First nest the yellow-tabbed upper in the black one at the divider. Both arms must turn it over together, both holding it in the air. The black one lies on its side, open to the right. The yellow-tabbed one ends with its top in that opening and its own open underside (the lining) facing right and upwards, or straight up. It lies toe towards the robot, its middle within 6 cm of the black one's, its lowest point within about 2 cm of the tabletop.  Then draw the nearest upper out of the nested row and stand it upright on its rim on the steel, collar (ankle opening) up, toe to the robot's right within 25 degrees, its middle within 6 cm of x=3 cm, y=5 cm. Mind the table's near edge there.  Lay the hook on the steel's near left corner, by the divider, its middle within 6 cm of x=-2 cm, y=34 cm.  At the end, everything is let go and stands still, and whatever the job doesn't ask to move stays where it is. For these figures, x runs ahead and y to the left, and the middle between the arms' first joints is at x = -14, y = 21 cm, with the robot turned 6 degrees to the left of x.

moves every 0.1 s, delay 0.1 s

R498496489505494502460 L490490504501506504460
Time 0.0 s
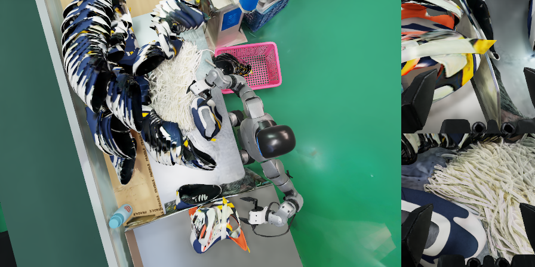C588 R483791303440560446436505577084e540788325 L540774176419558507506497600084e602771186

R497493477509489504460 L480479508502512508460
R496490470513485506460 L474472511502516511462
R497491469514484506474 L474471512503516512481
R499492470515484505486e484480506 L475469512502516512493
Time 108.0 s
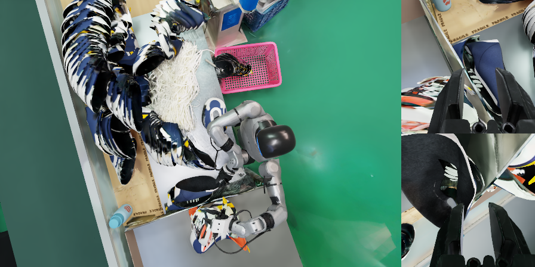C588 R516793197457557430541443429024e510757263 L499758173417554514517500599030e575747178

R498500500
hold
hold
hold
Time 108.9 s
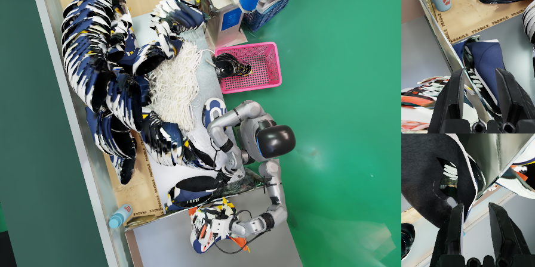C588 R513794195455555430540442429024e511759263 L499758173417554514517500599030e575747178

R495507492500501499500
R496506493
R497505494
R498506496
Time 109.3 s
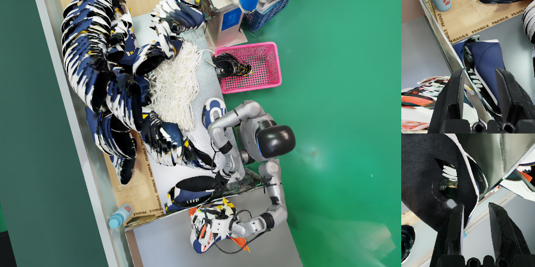C588 R511796193455555430539441429024e511761262 L499758173417554514517500599030e575747178

R499506495
R499506495
R499506495
R500504497
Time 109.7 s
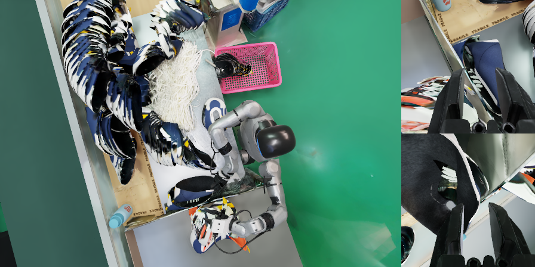C588 R510797191454555430539441429024e512762261 L499758173417554514517500599030e575747178

R501503499
R502502500501500498476
R502502500501500498476
R502501500501500499489
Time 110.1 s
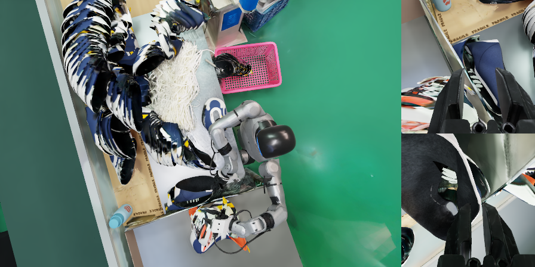C588 R509798190454555430539441429010e512762261 L499758173417554514517500599030e575747178

R502501500501500499492
R502501500501500499492
R502501500501500499492
R502501500
R502501500
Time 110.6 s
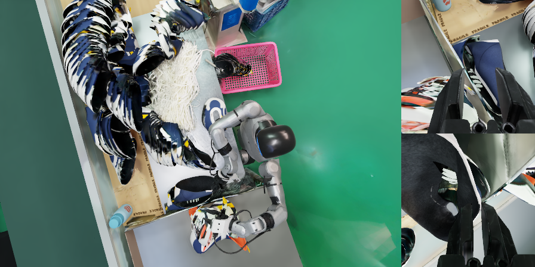C588 R509797190455556430538441429008e512762261 L499758173417554514517500599030e575747178

hold
hold
R503498505 L500500500500500500489
R506495509 L500499500500500500489
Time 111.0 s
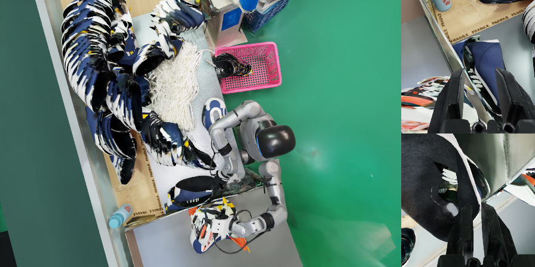C588 R510798190455556431538442428008e512762261 L499758173417554514517500599028e575747178

R508489510 L500500500500500500494
R507484508
R507476503497500502492
R508472500497500501492
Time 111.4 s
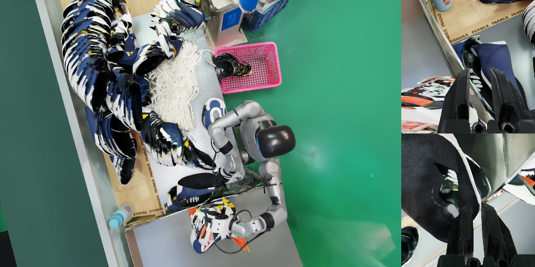C588 R513795194456559432537443427008e512759262 L499758173417554514517500599020e575746178

R506467499
R504464499
R500460499500501499492
R498458499502501498492
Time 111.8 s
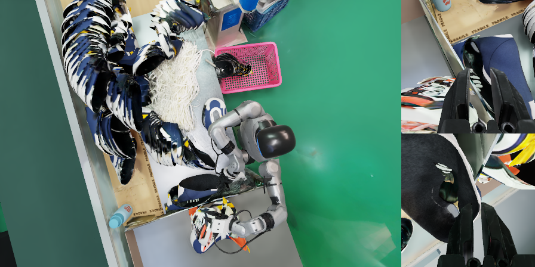C588 R515785194455557432538443427008e512753261 L499758173417554514517500599020e575746178

R497467499
R496466499501501498492
R494462500501501498492
R493466500
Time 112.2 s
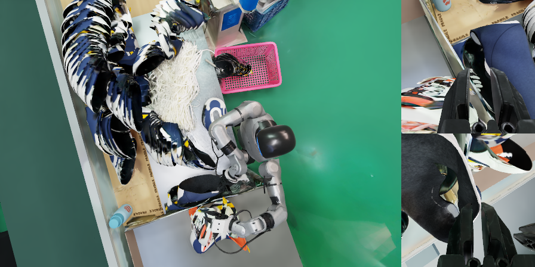C588 R515773194456561434538446425008e512746263 L499758173417554514517500599020e575746178

R492468506501501498492
R489466512501501498492
R489467513
R490470517501501498492
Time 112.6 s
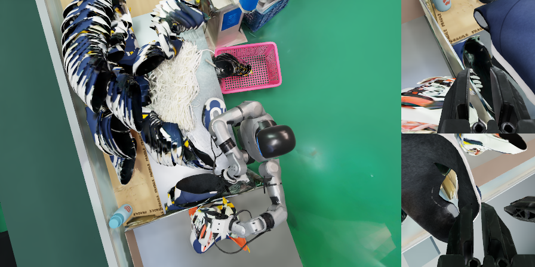C588 R513762196457563436537447424008e512740266 L499758173417554514517500599020e575746178

R488471522
R485468526500500499492
R486473530500499499492e499483533 L497502500498501499500
R488477532501499499492e500484535 L495504500496502499500
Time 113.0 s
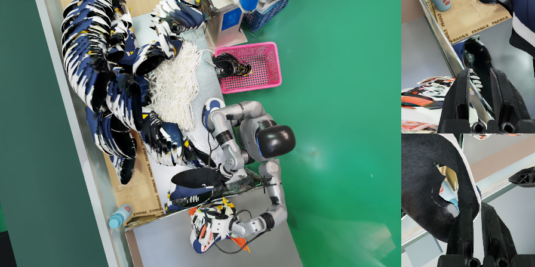C588 R508752205457565437536448422008e511735274 L499758173417554514517500599020e575746178

R489482532 L493506499495502498500
R491490533502498498492 L491510499493502497500
R489493536 L488512499490503497500
R489495538502499499492 L486514499489503497500
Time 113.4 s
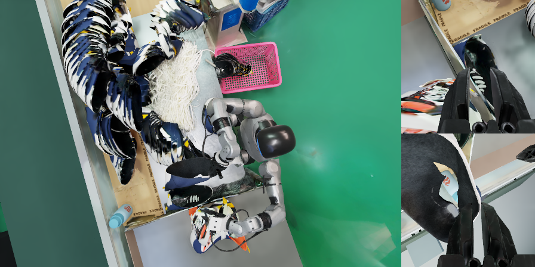C588 R503746217458566438536449422008e511732286 L496760173419557513520505598020e572746178

R491496534e505499534 L482517499486505496500
R491496531501498499492e508498531 L479519500484506495500
R494499518 L476521498481507494500
R498501506 L475522497480507494500
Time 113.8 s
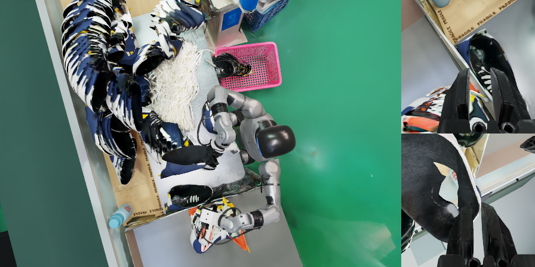C588 R500744229459568439537451421008e512732298 L490766174423563510528519594020e566746179

R498501501 L475525496479506494500
R496500501499502498492 L475526496479506495500
R496500501499502498492 L475527497479506495500
R496500501499502498492e505494504 L474528498479507495500
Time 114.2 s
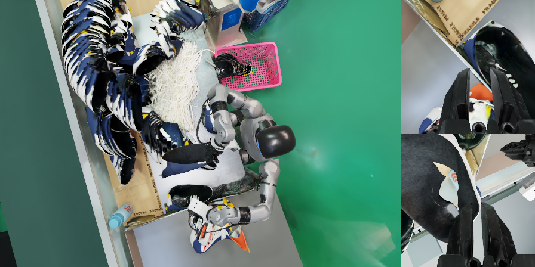C588 R500745230460568439538452421008e512732299 L480776175429571502540538584020e557746180

R497500500e506493504 L483517496486504498500
R498500500 L485515495487503498500
L485514496487503498500
L484516497486503497500e481511508
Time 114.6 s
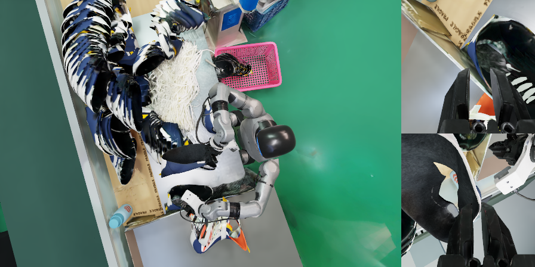C588 R499745230460569439536451421008e513731300 L474785176433574495548549573020e549748183

L490508494490501499500e489509504
L491503495492501500500
L490500497492501501500
L491504498493502500500
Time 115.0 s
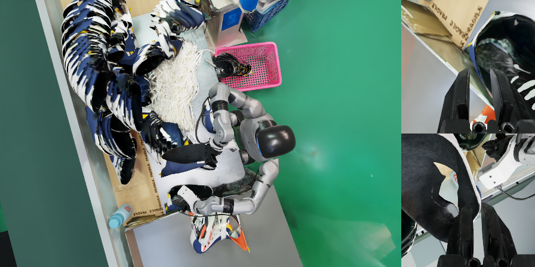C588 R499745230461569439536451421008e513731300 L470790177435575489552554566020e544751185

L493504496493501500500
Re504495502 L494503495494501500500
Re504495503 L494502497494501500500
L495502496495501500500
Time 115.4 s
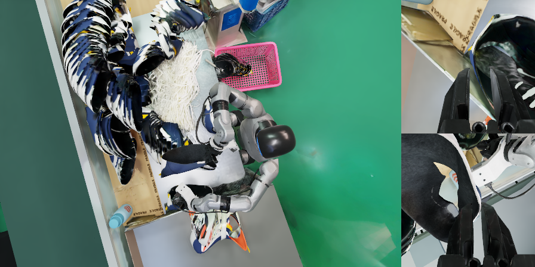C588 R499744230460568439537450421008e514730301 L467792177436576486554557561020e541753187

R499502500 L495502496495501499500
L495502496495500499500
L497500496496500500500
L499498495497500500500
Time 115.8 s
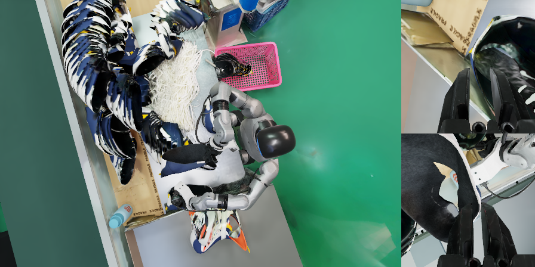C588 R499744230460569439536451421008e514729301 L466794178437576485556559558020e539754188

L500496495
L500496495
L500496497
L500496496
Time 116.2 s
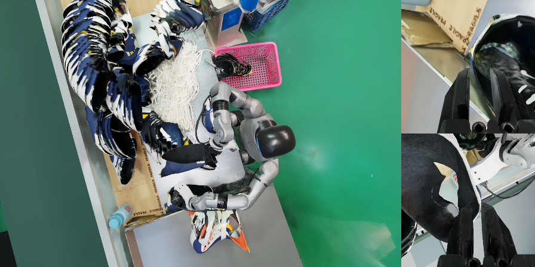C588 R499745230461569439536451421008e514729301 L466795177437576484557559558020e539754188

L499496497
L499496498
L500497499
hold
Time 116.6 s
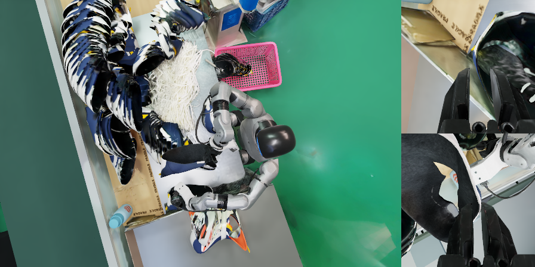C588 R499745230460569439536451421008e514729301 L465794176437576483556560557020e539754188

hold
hold
hold
L496504498
L493508495
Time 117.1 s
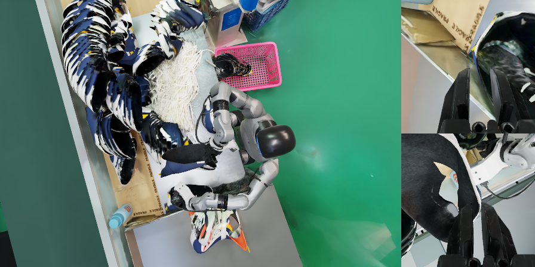C588 R499744230460569439536451421008e514729301 L465794177437575483556560557020e538754189

L492511493
L494511493
L495510495
L497507496
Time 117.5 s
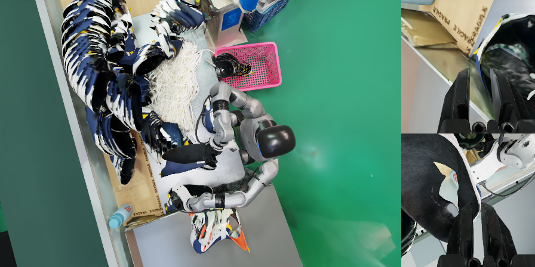C588 R499744230460569439536451421008e514729301 L463796175436575483556561557020e536756191

L498507496
L498508497
L498509497
L498509496
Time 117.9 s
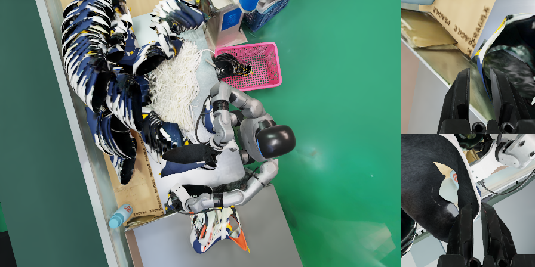C588 R499744230460569439536451421008e514729301 L461798174436575483556561557020e534758192

L498507496
L500506498
L501504498
L502504499500500499481
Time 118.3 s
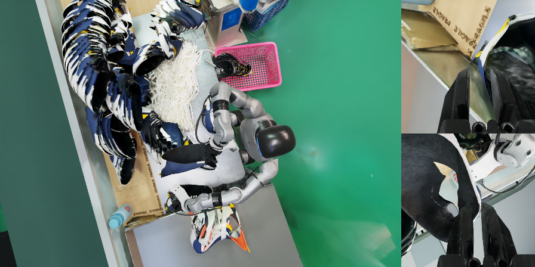C588 R499744230460569439536451421008e514729301 L460799174436575483556561557020e533759194

L502504499500500499481
L502505500500500499493
L501504500
L501502499
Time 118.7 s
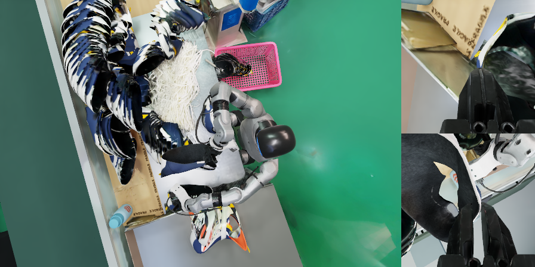C588 R499744230460569439536451421008e514729301 L460799174436575483556560557000e533759194

hold
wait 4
L500501500500500500518
L500501500500500500518
L501501501500500499513
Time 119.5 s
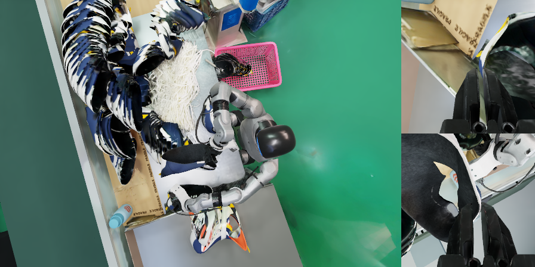C588 R499744230460569439536451421008e514729301 L460799173436575482555561556011e533759194

hold
L499499501
L498498501
L498498501
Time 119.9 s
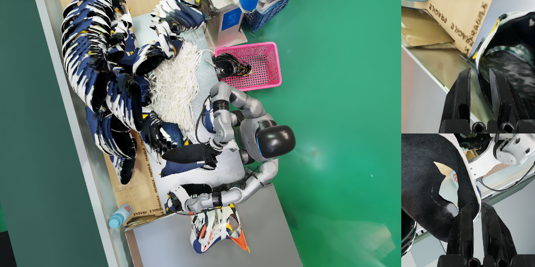C588 R499744230460569439536451421008e514729301 L461800173437576482556560557018e533760194

L498500498
L498503497
L498505496
L498505495
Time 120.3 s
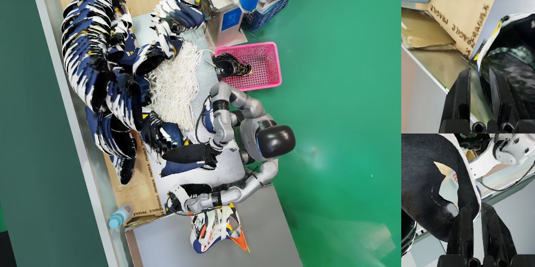C588 R499744230460569439536451421008e514729301 L460801173436575483556560557018e532761195

L498505495
L499505493
L500503494500499500482
L501500495499499500482
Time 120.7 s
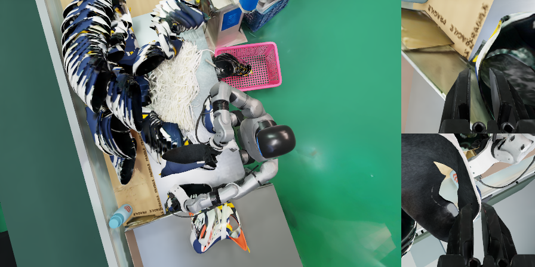C588 R499744230460569439536451421008e514729301 L459803172436575483556560557012e530763198

L501500496499499500494
L501500497
L501500497
L501500497
L501500497
L501500497
L501500497
L501500497
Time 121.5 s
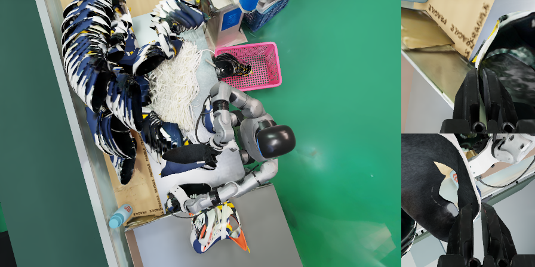C588 R499744230460569439536451421008e514729301 L459803172436575483556560557005e529764199

L501500498
L501501498
hold
hold
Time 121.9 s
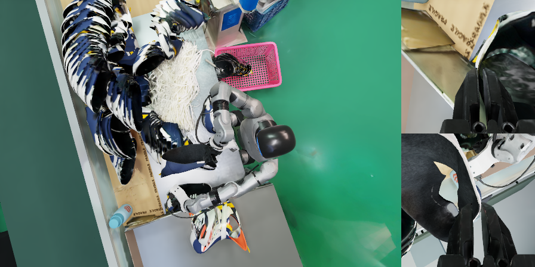C588 R499744230460569439536451421008e514729301 L459803172436575483556561556005e530764199

L503500500
L506500500
L508501503
L508501504
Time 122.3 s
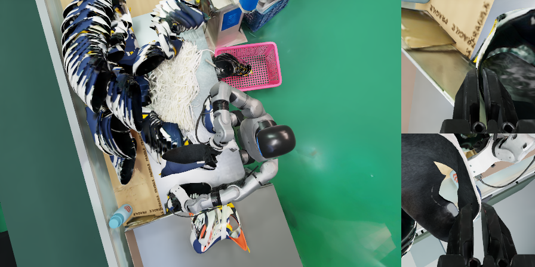C588 R499744230460569439536451421008e514729301 L460802172435574483556562555005e532762195

L507502504
L507502504
L507502504
L508502505
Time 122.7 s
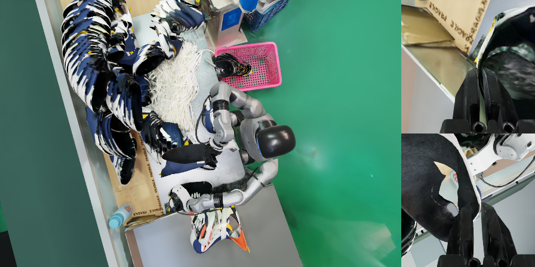C588 R499744230460569439536451421008e514729301 L462802172436574482556562555005e535760191

L508501505
L507500505
L506500505
L506499505
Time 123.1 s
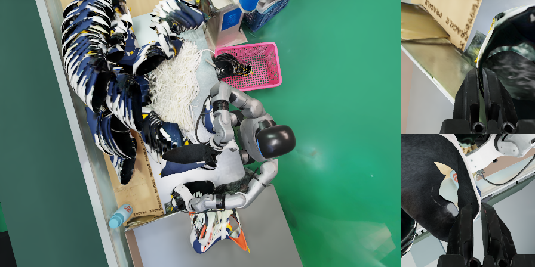C588 R499744230460569439536451421008e514729301 L465803173436575481556562555005e538759188

L506499506
L507499506
L506499506
L506499506
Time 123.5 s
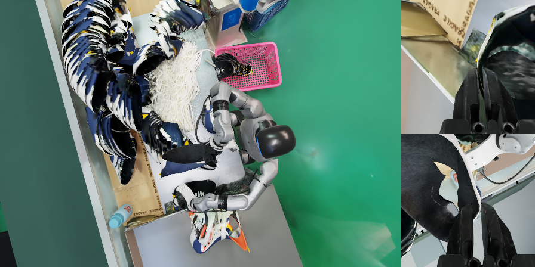C588 R499744230460569439536451421008e514729301 L467803173436575481556562555005e540758187

L506499506
L506498506
L506498506
L506499506
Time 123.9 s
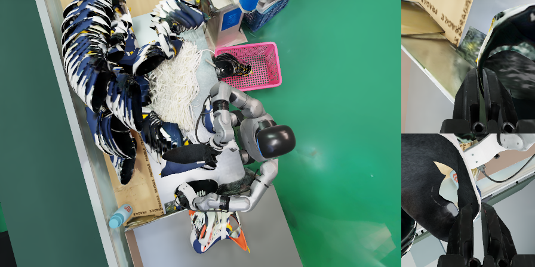C588 R499744230460569439536451421008e514729301 L469803174436575481556562555005e542757185

L503498505
L501498504
L500499504
L500498504
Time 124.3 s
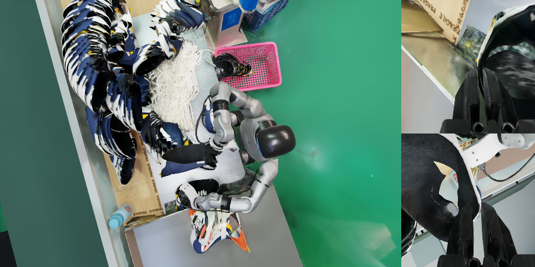C588 R499744230460569439536451421008e514729301 L471803174436575481556562555005e543757184

L500498504
L500498504
L499498503
L498498503
L498499503
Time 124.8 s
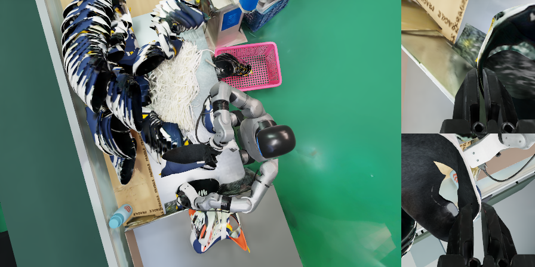C588 R499744230460569439536451421008e514729301 L471803174437575481556561556005e543757184

L498499502
L498499502
L498499503
L499500502
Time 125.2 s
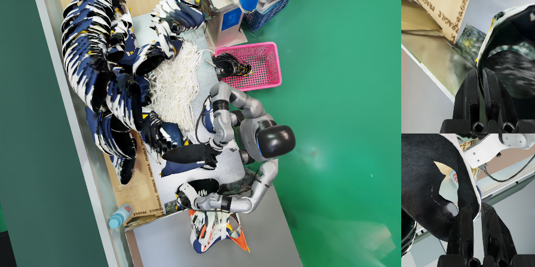C588 R499744230460569439536451421008e514729301 L471803174437575481555561557005e543757184

L499500502
L499500502
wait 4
L499500503496504498496
L498500506492508495496
L498499506487510494496
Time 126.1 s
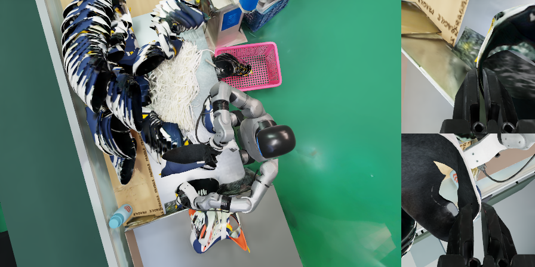C588 R499744230460569439536451421008e514729301 L471803176437576483558561555005e543757185

L498498504486510494496
L498498503486510494496
L498499503486510494496
L499499500490506496514
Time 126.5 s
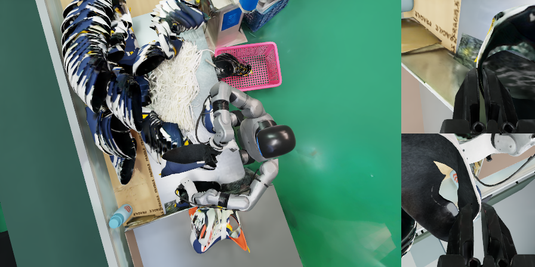C588 R499744230460569439536451421008e514729301 L470803179440578480568562538005e540755187

L500498496494502498514
L501499495497500499510
L500498496
L500497497
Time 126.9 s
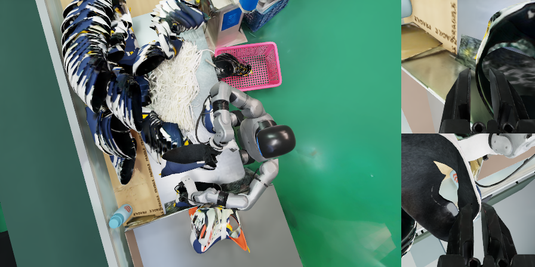C588 R499744230460569439536451421008e514729301 L470803180442578479572562532018e539755188

L500497497
L500498497
L504494500
L507490504
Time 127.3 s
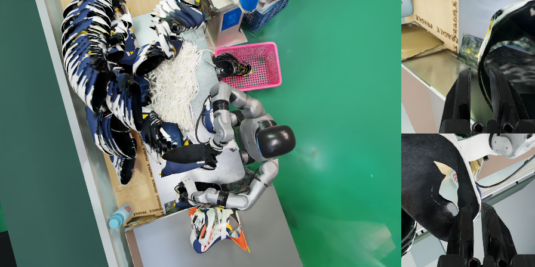C588 R499744230460569439536451421008e514729301 L470802179442578478572563531018e540754188

L510487508
L511488509
L511489510
L511490510
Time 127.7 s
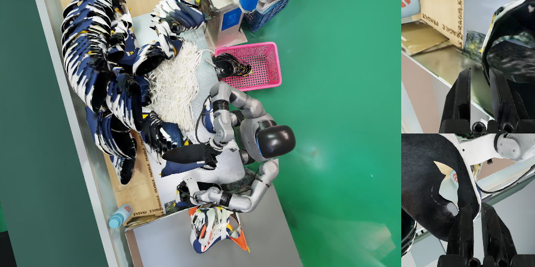C588 R499744230460569439536451421008e514729301 L472797181441577476571564530018e542751186

L508494507
L504498504
L502501503
L501500502
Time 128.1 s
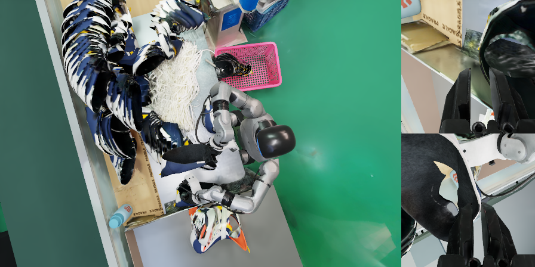C588 R499744230460569439536451421008e514729301 L474795182441577476572563530018e543749186

L501501502
hold
hold
hold
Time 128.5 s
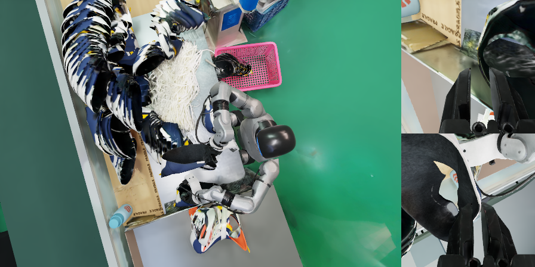C588 R499744230460569439536451421008e514729301 L475795182442578477572563530018e543749186

hold
hold
hold
L505491495507497502527
L510481489514494504527
